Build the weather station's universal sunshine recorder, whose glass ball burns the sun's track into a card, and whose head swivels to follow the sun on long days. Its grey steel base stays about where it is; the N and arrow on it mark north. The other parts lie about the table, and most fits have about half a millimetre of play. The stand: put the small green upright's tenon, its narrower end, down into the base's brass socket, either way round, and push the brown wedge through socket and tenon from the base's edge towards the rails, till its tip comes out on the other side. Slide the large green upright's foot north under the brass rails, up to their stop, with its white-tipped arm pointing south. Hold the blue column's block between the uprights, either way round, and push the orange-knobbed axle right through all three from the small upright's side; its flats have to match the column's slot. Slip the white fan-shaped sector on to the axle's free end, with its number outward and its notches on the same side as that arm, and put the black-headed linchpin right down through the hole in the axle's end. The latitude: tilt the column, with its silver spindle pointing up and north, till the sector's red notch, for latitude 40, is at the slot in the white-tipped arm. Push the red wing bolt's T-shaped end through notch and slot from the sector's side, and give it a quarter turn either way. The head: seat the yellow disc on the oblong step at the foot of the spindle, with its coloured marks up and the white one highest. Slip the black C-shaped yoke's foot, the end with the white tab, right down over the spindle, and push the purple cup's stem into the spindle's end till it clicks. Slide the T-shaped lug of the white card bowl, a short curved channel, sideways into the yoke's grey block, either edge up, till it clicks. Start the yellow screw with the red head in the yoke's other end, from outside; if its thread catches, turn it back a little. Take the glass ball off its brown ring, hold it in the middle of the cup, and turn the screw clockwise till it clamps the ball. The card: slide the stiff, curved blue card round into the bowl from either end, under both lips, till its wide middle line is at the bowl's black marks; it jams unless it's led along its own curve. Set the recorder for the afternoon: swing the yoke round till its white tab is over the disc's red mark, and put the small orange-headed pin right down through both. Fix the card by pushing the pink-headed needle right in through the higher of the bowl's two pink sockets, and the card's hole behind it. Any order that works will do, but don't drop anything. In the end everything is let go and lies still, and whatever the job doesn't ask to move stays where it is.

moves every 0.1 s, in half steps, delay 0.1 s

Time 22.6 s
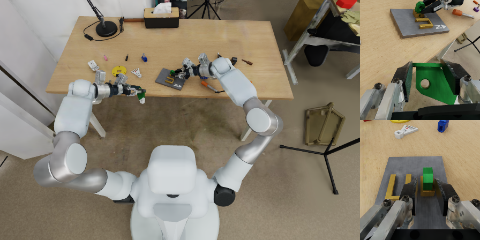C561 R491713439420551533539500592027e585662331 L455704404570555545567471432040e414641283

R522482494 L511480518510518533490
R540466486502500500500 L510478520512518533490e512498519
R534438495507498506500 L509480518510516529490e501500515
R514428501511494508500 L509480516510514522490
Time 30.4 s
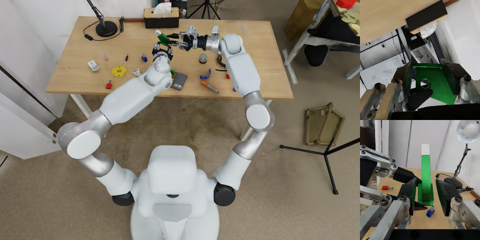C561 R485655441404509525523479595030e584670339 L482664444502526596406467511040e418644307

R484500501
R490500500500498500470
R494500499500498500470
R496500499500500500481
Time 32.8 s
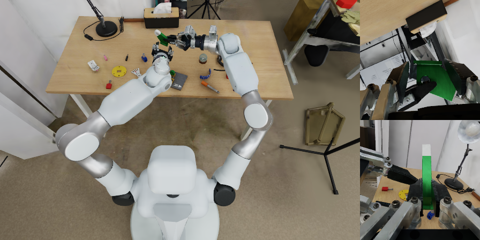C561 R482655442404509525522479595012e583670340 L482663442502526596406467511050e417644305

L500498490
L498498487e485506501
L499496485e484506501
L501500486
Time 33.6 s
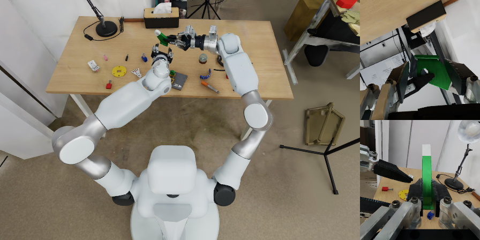C561 R482655442404509525522479595012e583670340 L482662437502526596406467511050e414644303

hold
hold
L520518490493506493460
L541536480485510485460
L550544475481512482470
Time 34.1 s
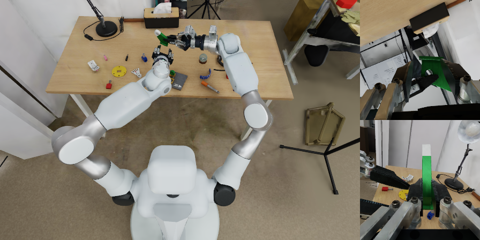C561 R482655442404509525522479595012e583670340 L485664436506529595405471514030e414644303

L552544474481514482489
L546540477485512485500
L548540477485512485500
L555542472482512480500
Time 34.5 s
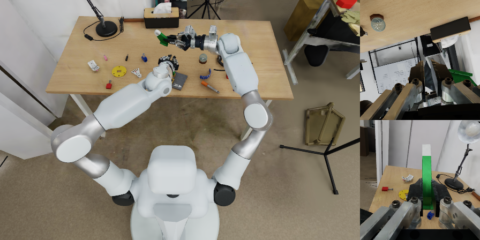C561 R482655442404509525522479595012e583670340 L495672431518539590404485525009e411646305

L544534476483510482500
L546530475485512483500
L551532470482512478500
L542528476485510483500
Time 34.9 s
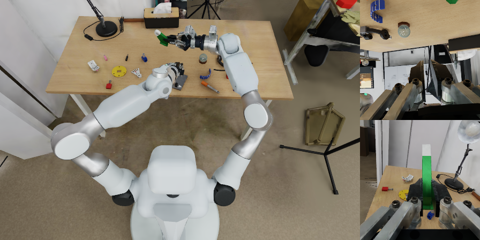C561 R482655442404509525522479595012e583670340 L505679425531547583406502534009e409647308

L542524474485510483500
L552526466480512478500
L540520473485510483500
L540514473485510483500
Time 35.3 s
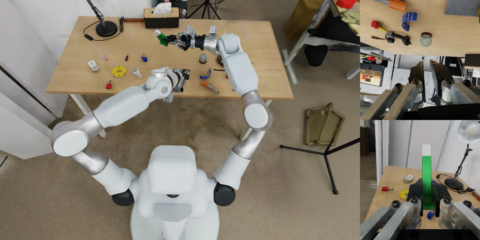C561 R482655442404509525522479595012e583670340 L514684418544551574410519540009e407650311

L552516464480512476500
L538510473487508483500
L536510473485506483500
L551506459481510474500
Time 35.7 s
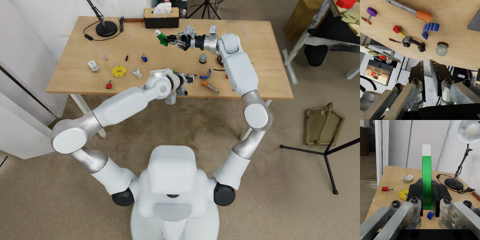C561 R482655442404509525522479595012e583670340 L523687412555552565417535542009e405652314

L534506472487508483500
L533504470485508483500
L550498457481510474500
L532500474488506481500
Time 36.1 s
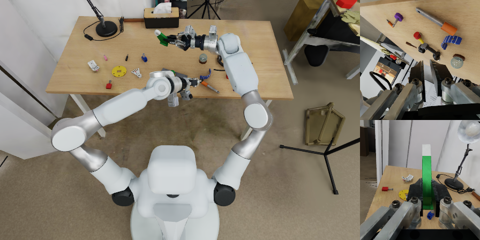C561 R482655442404509525522479595012e583670340 L532687405567550555426553542009e404654317

L530500473485506483500
L542490464481508474500
L547486459478508469500
L543486460476508469500
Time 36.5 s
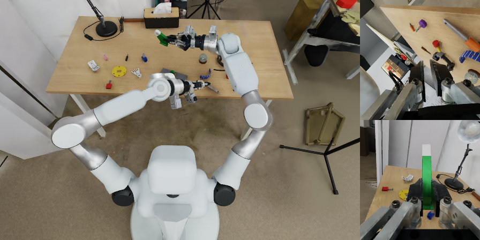C561 R482655442404509525522479595012e583670340 L540685397577544546439569538009e402657320

L538480465478506469500
L535478470478506469500
L530474471478506469500
L525472477476504469500
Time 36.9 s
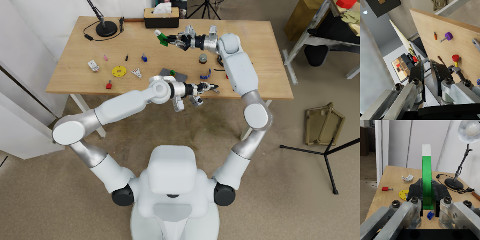C561 R482655442404509525522479595012e583670340 L548681390588531535458587527009e399661324

L523466478476502469500
L520462480476502469500
L515460485478500469500
L512460490478498469500
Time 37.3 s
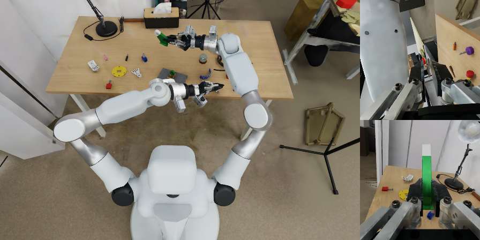C561 R482655442404509525522479595012e583670340 L552673385594516530480597511009e398666328

L508462491476498469500
L505464495475498471500
L499468504475496471500
L496470507475496471500
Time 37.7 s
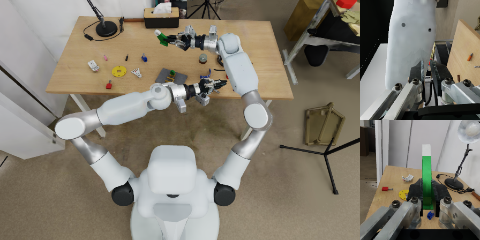C561 R482655442404509525522479595012e583670340 L554664384595499530503600494009e396670332

L491476513475494471500
L487474516475492471500
L483480521475492472500
L481480525475490474500
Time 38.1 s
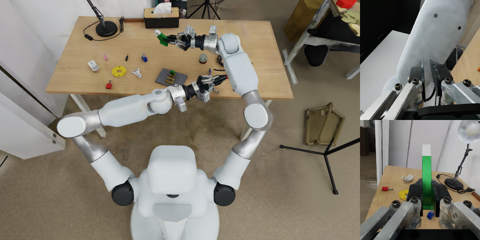C561 R482655442404509525522479595012e583670340 L552658387592485536525594476009e395675335

L475484532473490474500
L473484531473490474500
L470494539473486474500
L469496534474486476500
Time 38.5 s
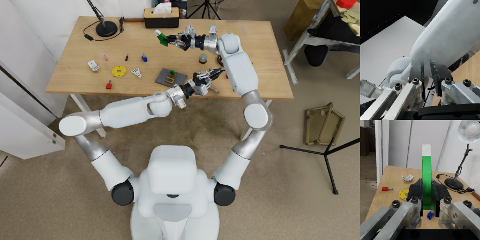C561 R482655442404509525522479595012e583670340 L547654394585476547544581462009e394679338

L467506534472486478500
L464510536472486478500
L464520536471484480500
L462526537471484482500
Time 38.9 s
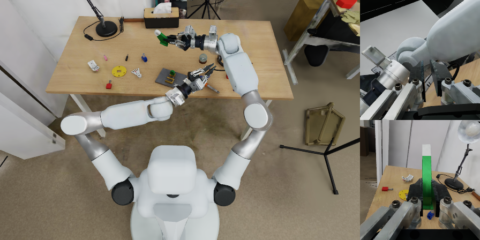C561 R482655442404509525522479595012e583670340 L539655401575474561561563452009e394683341

L460534535471484482500
L456542538469482483500
L456548536470482486500e498508502
L456546536472482486500
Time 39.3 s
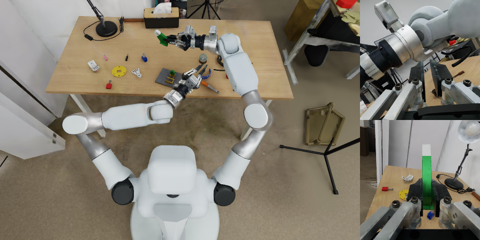C561 R482655442404509525522479595012e583670340 L531662409563480575574543449009e393686342

L473532523483488492500
L474532519483490492500
L462546525473486491500
L469538520481488492500
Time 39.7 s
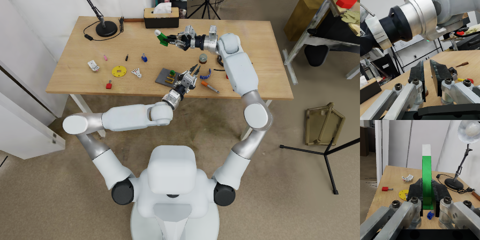C561 R482655442404509525522479595012e583670340 L524670414554489583582529451009e393687343

L471536512483488494500
L467554514475486493500
L471544510480488496500
L470548508480488496500
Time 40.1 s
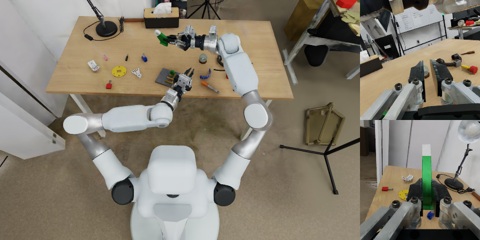C561 R482655442404509525522479595012e583670340 L517679417546500589587518455009e393689343

L466558505476486495500
L469556504478488498500
L471554500480488498500e497496495
L465560499478488498500
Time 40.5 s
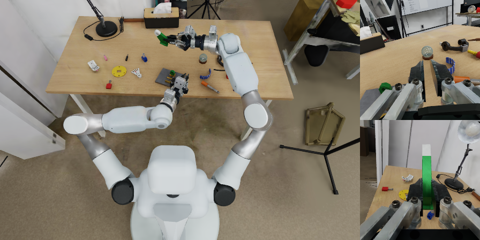C561 R482655442404509525522479595012e583670340 L511690418538514591591509461009e392690344

L468560496478488500500
L470556498482488500500
L478552498484492499500
L482550498486494499500e498488491
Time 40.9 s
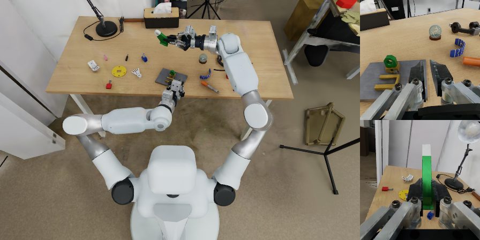C561 R482655442404509525522479595012e583670340 L505702417531527591594503467009e392689343

L481540502490492500500e498482489
L490518500496496501500
L496518499
L498520502
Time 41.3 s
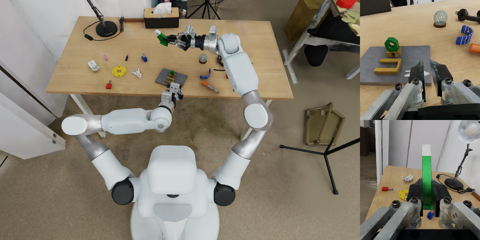C561 R482655442404509525522479595012e583670340 L503708417528532590595500470009e391688342

L498524502498498500500e501490496
L496520501e502486492
L498514500
L498516500
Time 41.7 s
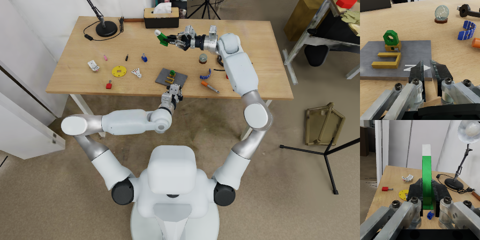C561 R482655442404509525522479595012e583670340 L502712417528533590596500471009e391687341

L498518500498500502500
L498514502
L498508502
L498504502e501490496
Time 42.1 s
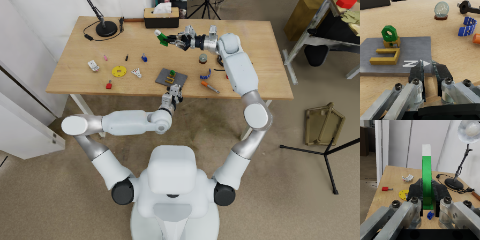C561 R482655442404509525522479595012e583670340 L502714417528534590596500471009e391687341

L497504504e501490496
hold
hold
hold
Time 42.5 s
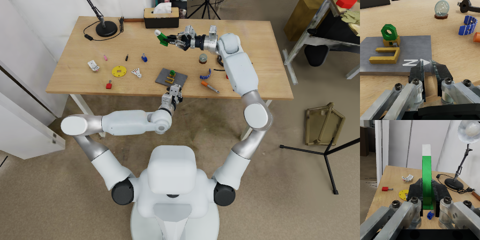C561 R482655442404509525522479595012e583669340 L502715417528534590596500471009e391686341

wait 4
R493530496495502495490
R487560493488506487490
R489554492490506490490
R490548490490506490490
R489560492488508487490
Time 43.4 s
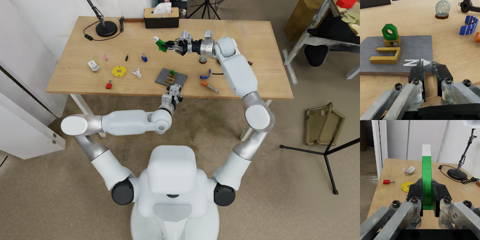C561 R480664441405517527524483595012e584668338 L502715417527534590596500471009e391686341

R484574489487508485490
R490552490490506488490
R489550492490506488490
R487560493488508487490
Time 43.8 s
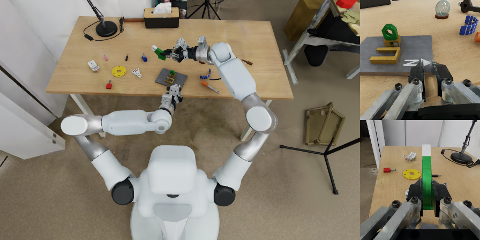C561 R477676439409527530528488595012e584666335 L502715417527534590596500471009e391686341

R482576488485508485490e498498498
R488552489490504490490
R486546489492504490490
R487562491488508487490
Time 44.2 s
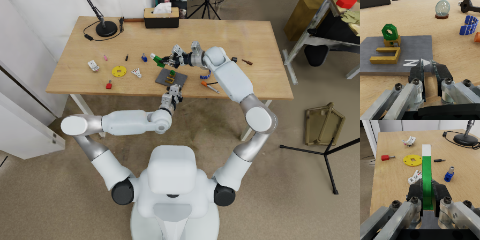C561 R475688438413538532532494594012e584665335 L502715417527534590596500471009e391686341

R480568486486506487490
R488550489490504490490
R495538495493504493490
R501534496495504495490
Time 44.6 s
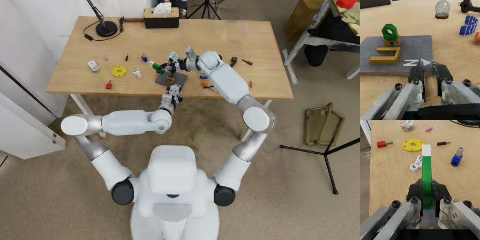C561 R472699436418547533536498593012e582664335 L502715417527534590596500471009e391686341

R499534494497502495490
R499530496
R500516498498502498490
R504514499
